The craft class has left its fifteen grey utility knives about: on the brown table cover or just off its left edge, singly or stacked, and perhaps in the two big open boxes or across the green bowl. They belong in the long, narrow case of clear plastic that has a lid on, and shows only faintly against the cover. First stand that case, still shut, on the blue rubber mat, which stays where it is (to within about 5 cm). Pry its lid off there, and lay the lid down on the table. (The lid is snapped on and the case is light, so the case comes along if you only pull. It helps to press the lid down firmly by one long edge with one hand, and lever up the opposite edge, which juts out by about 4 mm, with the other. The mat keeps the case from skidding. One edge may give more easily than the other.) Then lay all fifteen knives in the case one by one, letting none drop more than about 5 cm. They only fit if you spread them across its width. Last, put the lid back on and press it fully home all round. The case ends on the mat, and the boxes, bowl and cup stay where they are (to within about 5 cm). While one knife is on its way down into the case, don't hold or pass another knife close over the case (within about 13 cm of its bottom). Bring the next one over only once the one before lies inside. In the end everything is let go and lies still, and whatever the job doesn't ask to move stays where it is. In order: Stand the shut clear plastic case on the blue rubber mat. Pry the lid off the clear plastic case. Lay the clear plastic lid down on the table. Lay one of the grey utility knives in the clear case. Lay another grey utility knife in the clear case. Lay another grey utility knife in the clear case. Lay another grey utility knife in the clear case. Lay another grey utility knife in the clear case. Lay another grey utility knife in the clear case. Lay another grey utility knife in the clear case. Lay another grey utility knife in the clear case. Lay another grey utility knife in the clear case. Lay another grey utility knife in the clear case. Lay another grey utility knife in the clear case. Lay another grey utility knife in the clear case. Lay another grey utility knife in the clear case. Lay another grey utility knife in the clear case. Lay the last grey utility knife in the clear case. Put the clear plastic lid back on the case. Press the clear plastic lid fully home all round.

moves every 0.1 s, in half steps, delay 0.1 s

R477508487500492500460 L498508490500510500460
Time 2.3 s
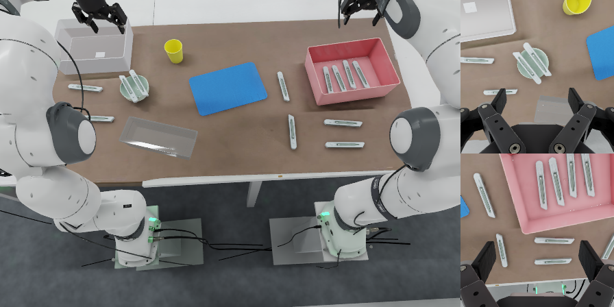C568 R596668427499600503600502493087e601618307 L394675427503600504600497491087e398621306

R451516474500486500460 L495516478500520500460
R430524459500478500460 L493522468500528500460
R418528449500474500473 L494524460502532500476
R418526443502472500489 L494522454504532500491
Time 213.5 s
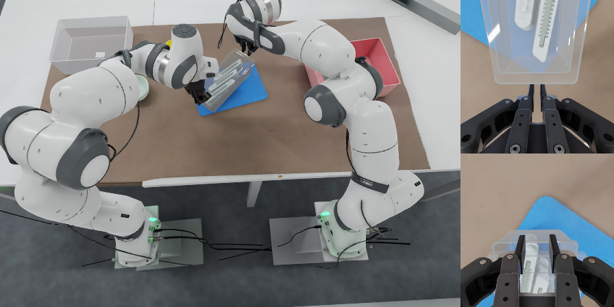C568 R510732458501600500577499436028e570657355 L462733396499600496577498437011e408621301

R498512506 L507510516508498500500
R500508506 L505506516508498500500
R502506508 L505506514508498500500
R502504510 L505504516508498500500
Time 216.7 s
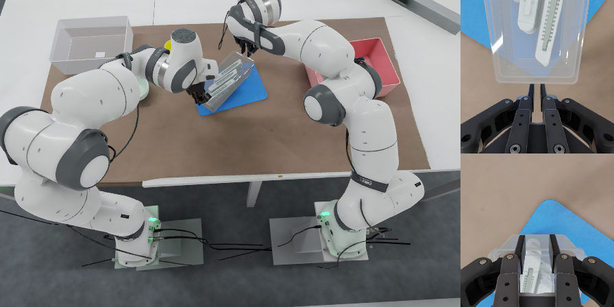C568 R510735459500600500578500437028e570658356 L462734397500600500578500437011e408621301

L498502496
L498502498
hold
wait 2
R510496508500500498516 L494496492500500500533
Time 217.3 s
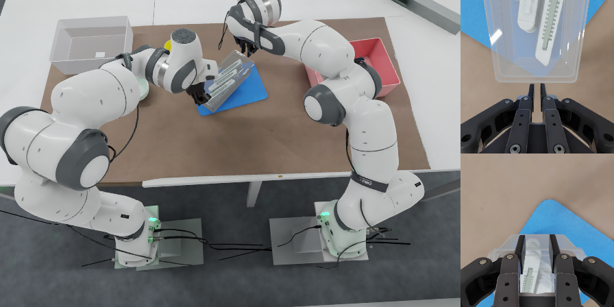C568 R510735459500600500578500437028e570658356 L461735397500600500578500437011e408621301

R513492515500500498516 L489492484500500500533
R513474517500500498516 L489472486500500500531
R509458514500498500505 L491452488500502500518
R496458500 L506450502500502500506
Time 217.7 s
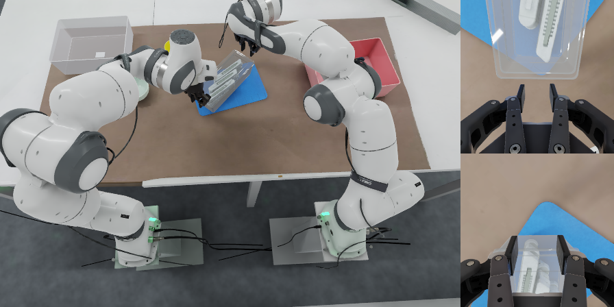C568 R511733460501600499577499436045e570659356 L460733396499600501578501438042e408621299

R483462483 L519454517
R469480467 L535472533
R460492450 L544488546
R462498444 L548506552494500500500
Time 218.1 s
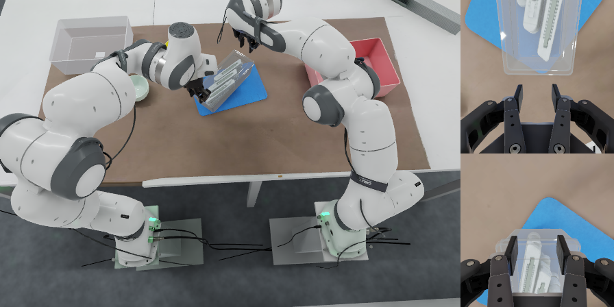C568 R509728459500600500578500437045e570659356 L461726398500600503578502437045e408620297

R468504443 L550518556492500502500
R482510455 L538528546492502502500
R493516468 L529534533492502502500
R503520478 L517534523494502502500
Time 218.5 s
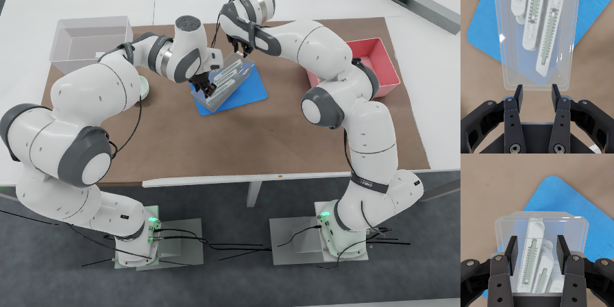C568 R504729453501600499579499438045e568657354 L466727403501600502578501437045e409622303

R505522484 L511532516
R505520486 L511526514
R506516488 L511526516
R506514488 L511526516
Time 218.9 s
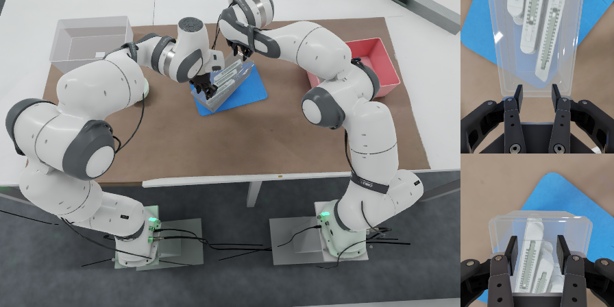C568 R503733452501600498579498439045e568656353 L467731404500600500578500437045e410623307

R506514490 L511528516
R506510490 L511526514
R506504490 L511522514
R508516490 L509528512
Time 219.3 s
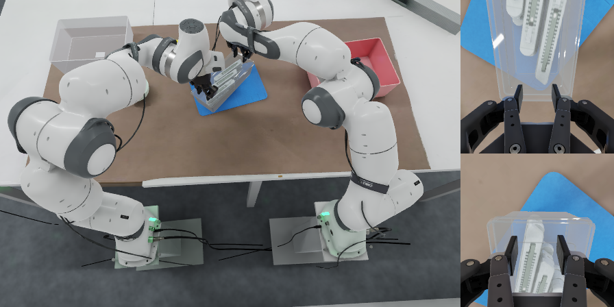C568 R503734452501600498579498439045e568656353 L467733404500600500578500437045e410623308

R508528490 L509538512
R508540490 L509548512
R508552488 L509554512
R511558486 L508558510
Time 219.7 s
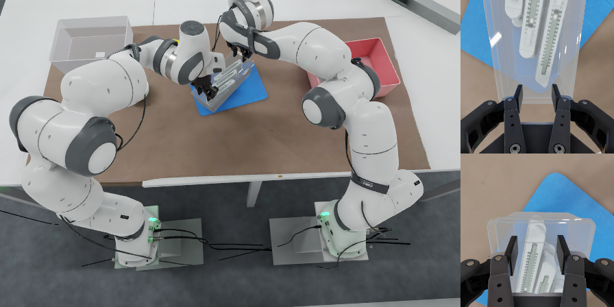C568 R503734453500600500579500439045e568656353 L468734404500600501578500437045e410623309

R511564484 L506564510
R509564482 L504562510
R509564484 L502560510
R507558484 L502552510
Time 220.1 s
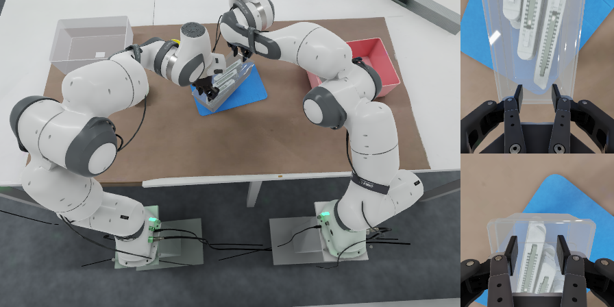C568 R503735453500600500579500438045e569655353 L468735404500600502578501437045e410623309

R503546488 L502540510
R503526488 L502526510
R503512488 L502512510
R503512488 L502512510
R503514488 L502512508
R503514488 L502514508
R503514488 L502514508
R503514488 L502514508
R503514488 L502514508
R503514488 L502514508
R503514488 L502514508
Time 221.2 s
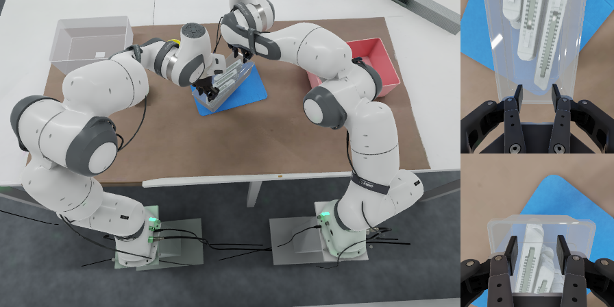C568 R504736453500600500579500438045e569655353 L468736405500600502578501437045e411623309

R503514488 L502512508
R503514488 L502512508
R503514488 L502512508
R503514488 L502512508
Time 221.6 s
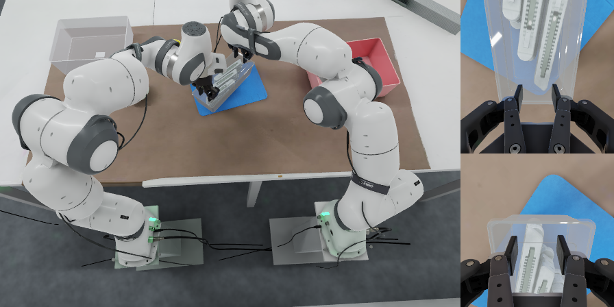C568 R504736453500600500578500438045e569655353 L468736405500600500578500437045e411624310

R503514488 L500512508
R502468490 L502470504
R502422494 L502426502
R518388489 L488392494
R530360489 L475366485
R551376482 L455378470
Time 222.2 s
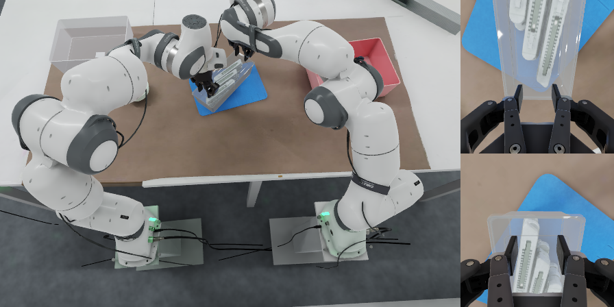C568 R505729452501600499578498438045e569653352 L468729406499600499578501438045e410623309

R567402475 L440398457
R579432469 L432426449
R588452460 L428446445500502494500
R588458454 L424456443500502494500
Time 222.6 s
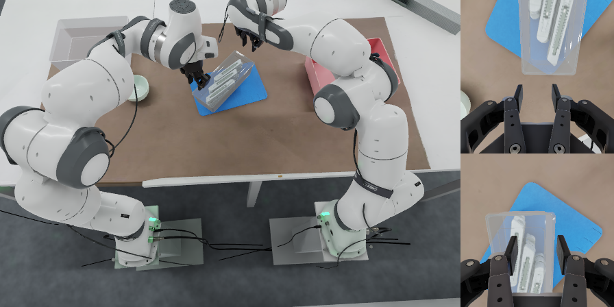C568 R514716450502600500577498436045e574645347 L459716404497600500578503438045e408621301

R586456454500494504500 L426458441500502492500
R580456455502494506500 L430458441500502492500
R570460459502494506500 L440460443500502492500
R560464464502496508500 L450464448500502492500
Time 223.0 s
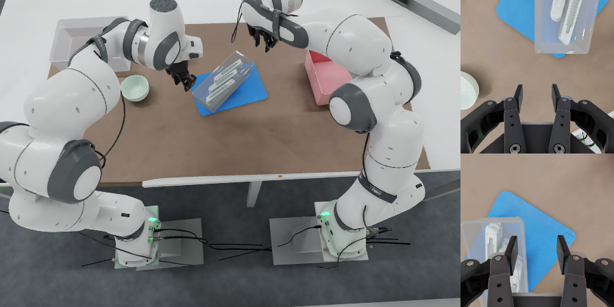C568 R526712445504600499577497436045e580637341 L448712400496600500578503438045e405619292

R539472474502496508500 L472474455500502492500
R531476479502494508500 L480478459500502492500
R525478485502494508500 L484480461500504492500
R523478487502494508500 L484480463500504492500
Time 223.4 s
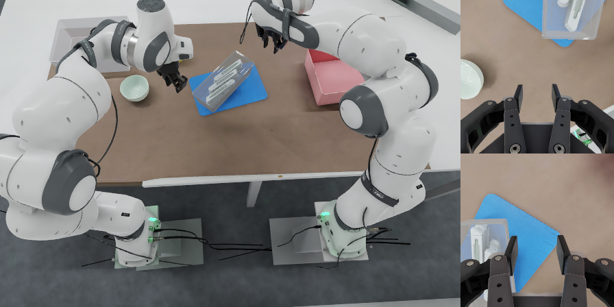C568 R533710442504600499576496436045e584632336 L442709397496600500579503438045e404619287

R522476489502494508500 L483478465500504492500
R520474491504494508500 L485478465500502490500
R518474491504496508500 L487478467502502490500
R518474491504496508500 L489478468502502490500
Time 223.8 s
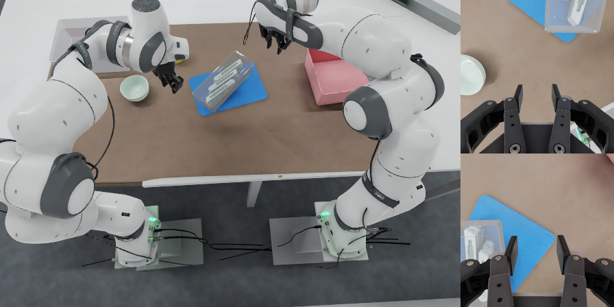C568 R536709440504600498577496436045e585630334 L438708396496600499578503438045e403619285

R516474491502496508500 L491480468502504492500
R512476493502494508500 L495482468500504492500
R506480494502494508500 L501484470500504492500
R504482496502494508500 L503486472500502492500
